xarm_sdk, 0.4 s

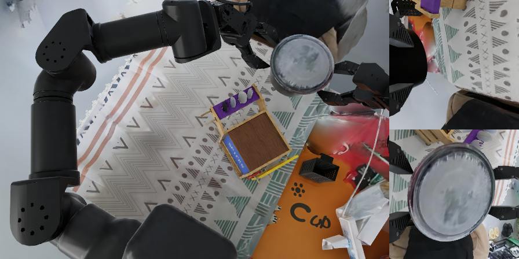R 617 -150 245, 20 56 -80, 97 2 26, 63. L 611 24 248, 23 -68 -69, 96 6 26, 60. Camera 164 18 1035, 19 11 -98, 49 -87 0
right.set_servo_cartesian([617.0, -150.1, 244.7, 162.3, -32.8, 101.0])
right.set_gripper_position(494)
left.set_servo_cartesian([611.1, 24.1, 248.1, 159.7, 42.3, 79.7])
left.set_gripper_position(472)

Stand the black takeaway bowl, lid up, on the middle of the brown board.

right.set_servo_cartesian([574.5, -184.7, 252.3, 162.0, -33.6, 105.7])
right.set_gripper_position(489)
left.set_servo_cartesian([557.1, -27.0, 255.6, 159.4, 42.9, 81.2])
left.set_gripper_position(470)
